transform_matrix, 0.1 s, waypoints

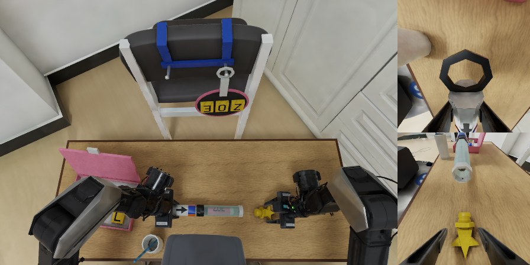R 287 -209 341, -2 58 -82, 100 2 -1, 52. L 284 91 387, 4 -41 -91, 100 1 4, 32. Camera 160 -1 1276, 41 3 -91, 2 -100 -2
right matrix: -0.007 1.000 -0.020 0.287 0.816 0.017 0.578 -0.209 0.578 -0.013 -0.816 0.341; gripper: 0.052
left matrix: 0.005 0.999 0.036 0.284 0.913 0.010 -0.408 0.091 -0.408 0.035 -0.912 0.387; gripper: 0.032

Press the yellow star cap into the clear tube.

right matrix: -0.021 1.000 -0.006 0.288 0.822 0.021 0.569 -0.209 0.569 0.007 -0.822 0.328
left matrix: 0.005 0.999 0.032 0.284 0.913 0.008 -0.408 0.091 -0.408 0.031 -0.913 0.387; gripper: 0.018
